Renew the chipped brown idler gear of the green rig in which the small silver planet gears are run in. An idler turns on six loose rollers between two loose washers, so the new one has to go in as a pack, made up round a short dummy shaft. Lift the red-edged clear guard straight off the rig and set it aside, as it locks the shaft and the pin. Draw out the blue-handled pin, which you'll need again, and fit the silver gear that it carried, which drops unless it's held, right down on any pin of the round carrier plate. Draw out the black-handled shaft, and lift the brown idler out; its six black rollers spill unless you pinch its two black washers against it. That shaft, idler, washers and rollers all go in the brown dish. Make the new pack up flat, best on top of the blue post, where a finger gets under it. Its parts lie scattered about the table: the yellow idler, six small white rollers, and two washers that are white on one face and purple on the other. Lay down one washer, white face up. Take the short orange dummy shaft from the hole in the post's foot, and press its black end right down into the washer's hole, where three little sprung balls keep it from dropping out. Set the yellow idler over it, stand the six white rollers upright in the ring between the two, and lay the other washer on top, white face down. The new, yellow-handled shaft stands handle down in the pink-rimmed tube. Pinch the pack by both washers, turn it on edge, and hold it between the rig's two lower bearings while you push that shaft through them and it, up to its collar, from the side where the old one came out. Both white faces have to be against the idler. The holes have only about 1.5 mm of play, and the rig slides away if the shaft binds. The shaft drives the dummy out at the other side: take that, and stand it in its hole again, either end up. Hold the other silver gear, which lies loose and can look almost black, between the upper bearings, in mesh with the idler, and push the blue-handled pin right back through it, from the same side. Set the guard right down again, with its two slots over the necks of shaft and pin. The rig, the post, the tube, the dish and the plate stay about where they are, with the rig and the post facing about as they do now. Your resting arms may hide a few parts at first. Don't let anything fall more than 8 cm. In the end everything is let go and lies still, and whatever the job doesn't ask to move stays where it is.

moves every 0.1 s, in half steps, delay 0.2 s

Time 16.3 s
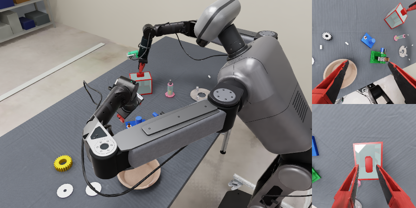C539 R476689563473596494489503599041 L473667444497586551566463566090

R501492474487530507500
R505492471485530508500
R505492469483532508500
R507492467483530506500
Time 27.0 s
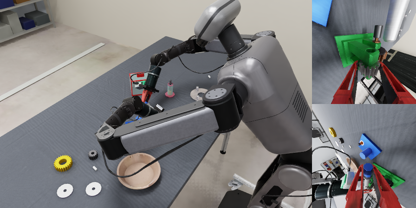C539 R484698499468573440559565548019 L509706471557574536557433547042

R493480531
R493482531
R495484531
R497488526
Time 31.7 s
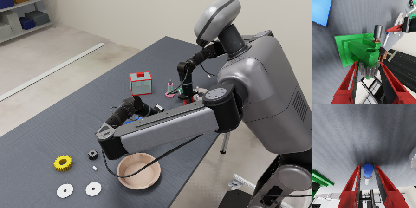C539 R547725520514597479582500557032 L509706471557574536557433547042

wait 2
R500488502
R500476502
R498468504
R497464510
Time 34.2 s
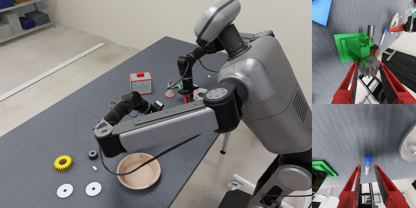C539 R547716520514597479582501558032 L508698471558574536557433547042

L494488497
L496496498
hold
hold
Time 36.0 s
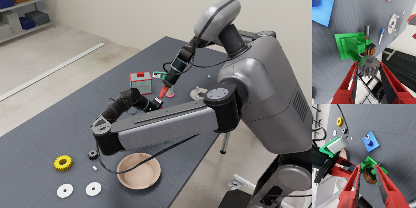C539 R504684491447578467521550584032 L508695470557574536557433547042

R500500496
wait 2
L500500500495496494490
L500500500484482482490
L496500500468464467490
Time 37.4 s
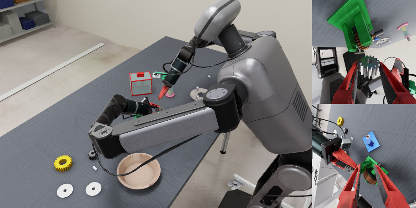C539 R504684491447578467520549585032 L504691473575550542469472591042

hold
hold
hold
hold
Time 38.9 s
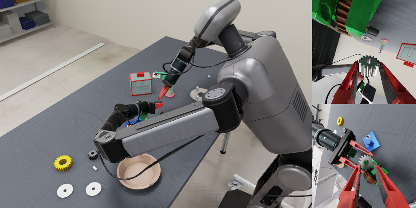C539 R504684491447578467520549585032 L501691489567533567426530560042

L502498502
L502498502
L502498502
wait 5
R498506498498502500525
R495512494498502500525
R497512494498500500513
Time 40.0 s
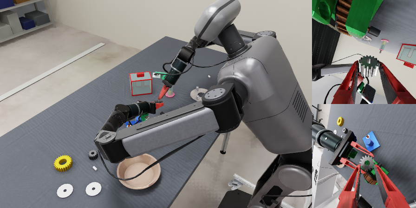C539 R504684491447578467520549585038 L502692489567532567426531559042

R497514492
R493512495
R495512492
R495512494
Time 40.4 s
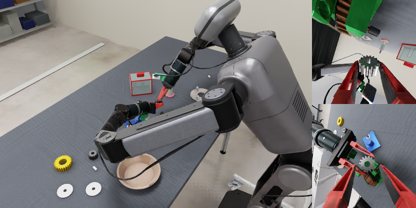C539 R504685490446578467520550584056 L502691489567532567426531559042

R497510494
R496508496
R496508496
R496508496
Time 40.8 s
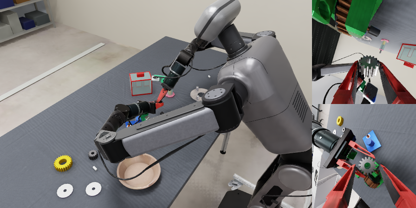C539 R503687489447578467520550584056 L502691489567532567426531559042

R495508494
R496508496
R496508496
R498508496
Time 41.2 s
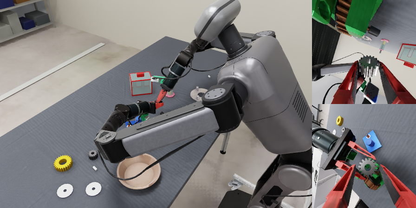C539 R502688489446578467520550584056 L502691489567532567426531559042

R497508494
R497508494
R497508494
R497508494
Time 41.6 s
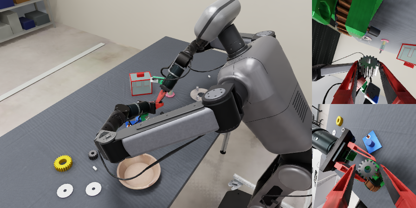C539 R501689488446578467520550584056 L502691489567532567426531559042

R497508494
R499510494
R500508496
R502506496
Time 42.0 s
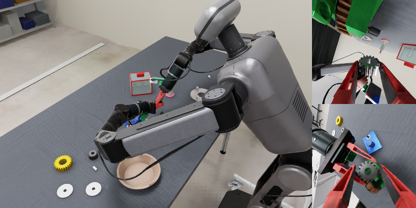C539 R500690488446578467520550584056 L502691489567532567426531559042

R502504496
R502504496
R502504496
R502504496
R502502496
R502502496
R502502496
R502502498
hold
R502502498500500498460
R502500500500500500460
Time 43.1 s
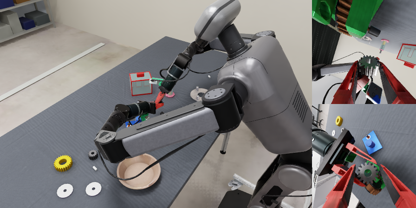C539 R500691488446577467520550584056 L502692489567532567426531559042

R502500502500500500460
R500500502500500500460
R500500502500500500460
R500500502500500500460
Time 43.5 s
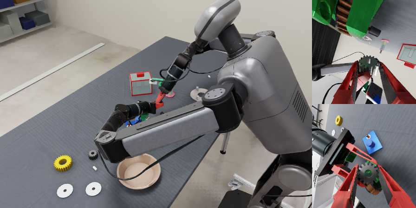C539 R500691488446578467520550584042 L502692489567532567426531560042

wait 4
L500500500500500500514
L500500500500500500514
L500500500500500500512
R496496502 L502506498
R496496502 L502506498
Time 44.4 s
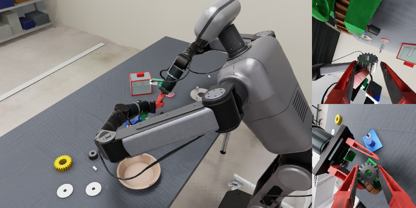C539 R501691487447578466521550584042 L502691489567532567426531559054

R496496502 L504506498
L504504498
L504504498
L502502500
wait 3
L484494484
L453478455
L440472444
L448482465500496504500
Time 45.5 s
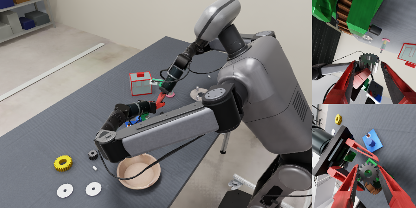C539 R501691487447578466521550584042 L502690488568531566427531561055

L474494487
L492496497
L496496498
L496496500
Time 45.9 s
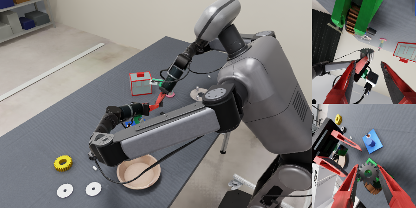C539 R501691487447578466521550584042 L495688482567532567426530560055

L498496500
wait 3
R503506514502504500490
R518520552506512497490
R543544604513522493490
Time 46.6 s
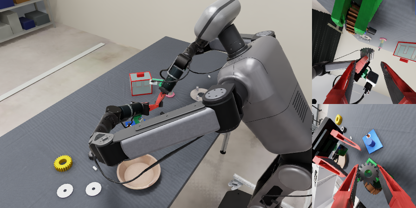C539 R500691488446578467520550584042 L495687482567532567426530560055

R573564653521534490490
R604574684525542485490
R636570699528546483490
R660560702532548481490
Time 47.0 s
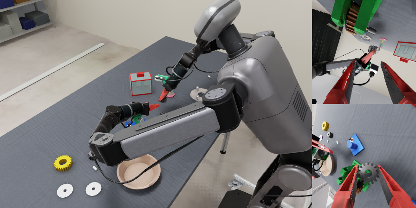C539 R511700512445583487537538585042 L495687482567532567426530560055

R675546689534546478490
R678530664532542479490
R665514631528536481490
R637504598522528484490
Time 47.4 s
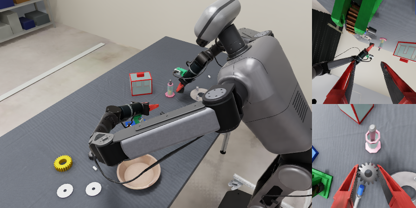C539 R537708545454587518561516577042 L495687482567532567426530560055

R591502559515518488490
R545502523507508493490
R517504504
R508504497
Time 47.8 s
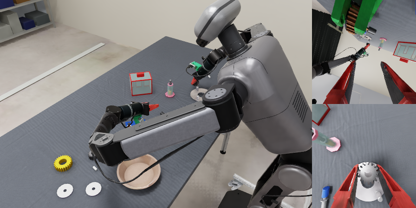C539 R559709562466587536574501568042 L495687482567532567426530560055

R506504499
R506504497
R506504499
R506504499
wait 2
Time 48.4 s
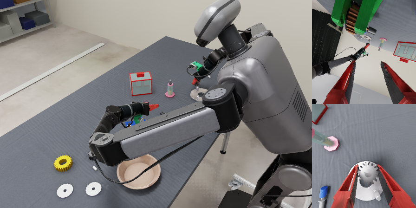C539 R560709562467587537574500567042 L495687482567532567426530560055

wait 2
R507504507500504502490
R520514518500512502490
R527518523500514502490
R520512518502508500490
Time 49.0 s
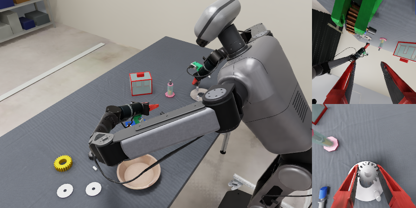C539 R560709562466586537575501566042 L495687482567532567426530560055

R509504509
R503500506
R502502504
R502500504
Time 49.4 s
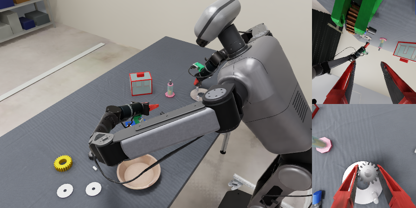C539 R563712565468586539578500563042 L495687482567532567426530560055

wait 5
R498502502496500498490
R498504502492500497490
R499504506491500495490
R497502506493500495490
R496502504494500497490
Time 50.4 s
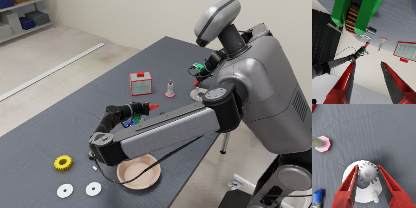C539 R563713564470588536578502562042 L495687482567532567426530560055

R494502503
R494502501494498497490
R494504501494498497490
R490502501494498499490
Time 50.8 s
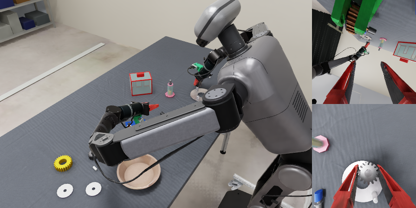C539 R563713565472591532578502562042 L495687482567532567426530560055

R492502499492498497490
R490502499492498497490
R490502501494498497490
R490502497
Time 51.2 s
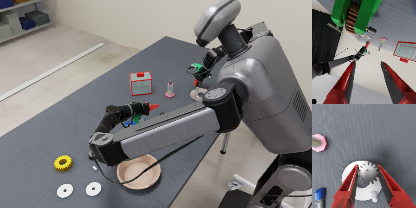C539 R563714566475593527579504562042 L495687482567532567426530560055

R492500497
R491500495
R494500497
R493500495
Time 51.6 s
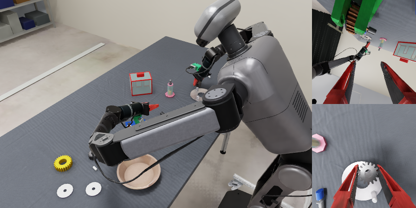C539 R563715566475594525578504562042 L495687482567532567426530560055

R496500496
hold
hold
hold
R498500500
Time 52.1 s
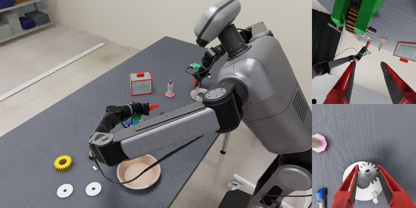C539 R562715566475594525578504562042 L495687482567532567426530560055

R500502500
R500506502
R500508500
R502508500
R504506496
R504506496498500500490
R504506496
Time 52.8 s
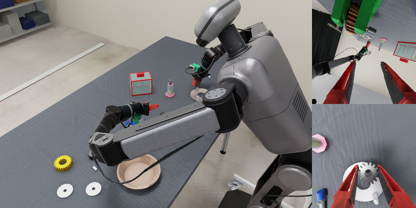C539 R562715566475594525578504562042 L495687482567532567426530560055

R506506495
R508508495502502500490
R508506495
R508508495508500503490
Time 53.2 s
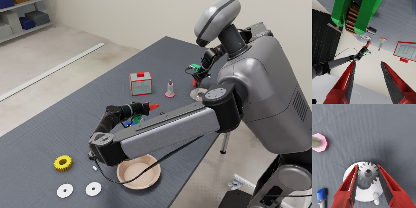C539 R562716566474593525578505562042 L495687482567532567426530560055

R504508496513500507490
R505510493515500504490
R507508491508500501490
R507510489508500503490
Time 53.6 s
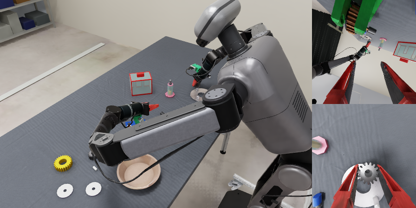C539 R561716567471590533578503562042 L495687482567532567426530560055

R507512491511500505490
R507514489506498501490
R507514489
R507512489
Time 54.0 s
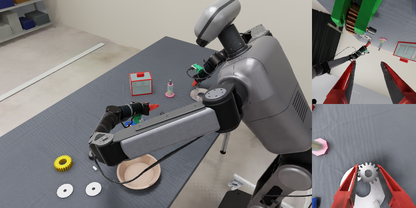C539 R561715567467586539578501563042 L495687482567532567426530560055

R507512489
R507512489
R507512489
R507512489
R507512489
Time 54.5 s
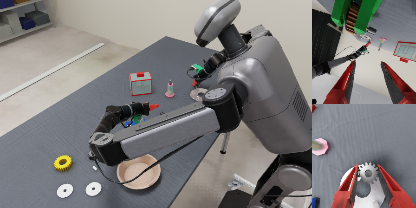C539 R561715567467585540578500563042 L495687482567532567426530560055

R507512489
R507512489
R507512491
R507512489
R507512489
R504502496491500491490
R500494500486500481490
R500490498484500478490
R496488500488500479490
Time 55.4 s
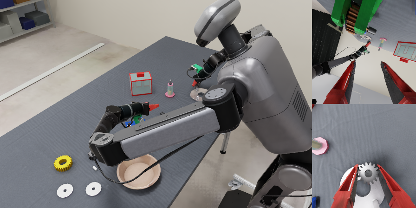C539 R561716566470588537577500563042 L495687482567532567426530560055

R491486507495502490490
R491488509
R495490509
R497490508
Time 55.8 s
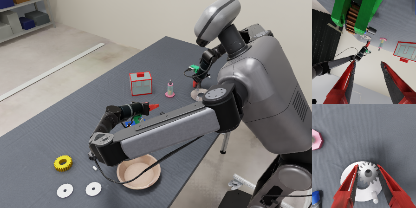C539 R562716565482594529577496563042 L495687482567532567426530560055

R497490508
R497490510
R499492508
R500496504
hold
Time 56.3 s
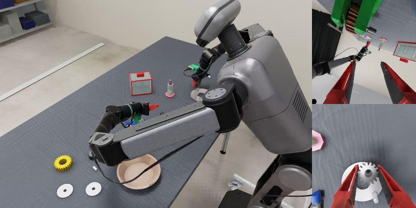C539 R561715565481594529577496563042 L495687482567532567426530560055

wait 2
R502500502
R502502502
R504504502
R506506499
R506506499
R508508495
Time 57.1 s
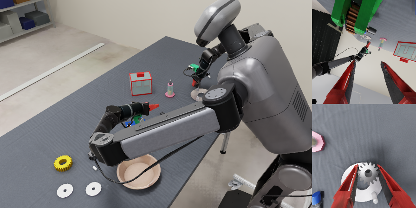C539 R561715566481594530577495563042 L495687482567532567426530560055

R508506495
R508506495
R506506495500500502490
R505506493500500504490
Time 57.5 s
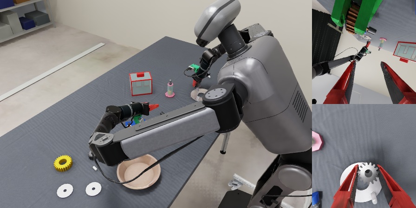C539 R562715566481594530577495563042 L495687482567532567426530560055

R507506493
R508508495505500506490
R504508498509500513490
R507510493507500513490
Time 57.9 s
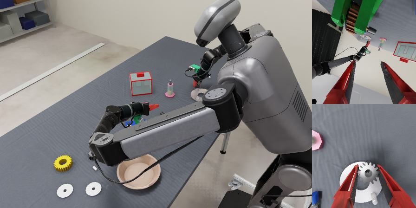C539 R562715566479593532578496563042 L495687482567532567426530560055

R509510493503500508490
R508510495505500506490
R508512495507500509490
R509512493503500506490
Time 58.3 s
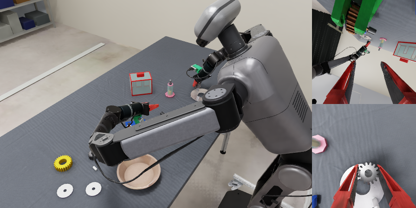C539 R562716566471588537578499563042 L495687482567532567426530560055

R509512491
R509512491
R507512491
R507512491
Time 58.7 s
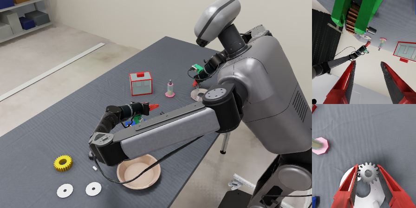C539 R562715566466585540577501563042 L495687482567532567426530560055

R507510493
R509510493
R510510495
R510510495
R510510495
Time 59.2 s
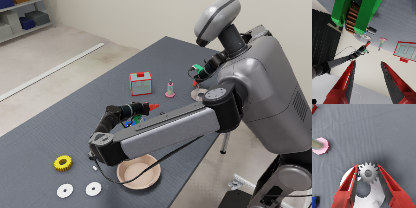C539 R562715566466585540577501563042 L495687482567532567426530560055

R510510495
R510510495
R510510495
R510510495
R510510495
R504500498493500489490
R498492502488500481490
R496488500486500477490
R492486503488500479490
R485482508495498492490
R479482508
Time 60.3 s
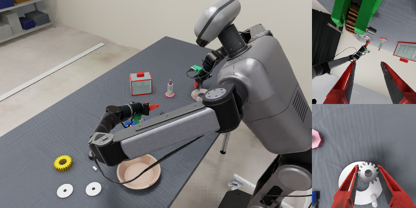C539 R565716564482594529578496563042 L495687482567532567426530560055

R483486508
R485486508
R485486508
R485486508
R489488507
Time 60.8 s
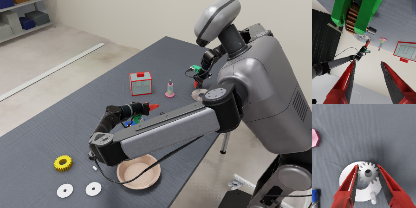C539 R564716565482594528578495563042 L495687482567532567426530560055

R492492505
R496496502
hold
hold
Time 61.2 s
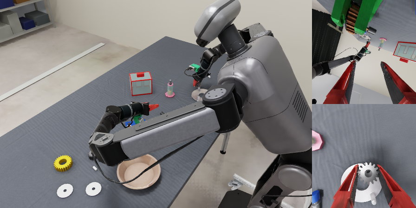C539 R563715566481594529577496563042 L495687482567532567426530560055

hold
R500500500
R504502500
R506504499
R508506497
R510508495
R512508495
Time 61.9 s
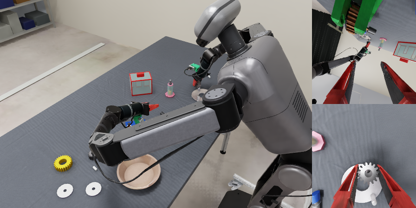C539 R562714566480593530577496564042 L495687482567532567426530560055

R512508495
R512508495
R512508497
R512506499
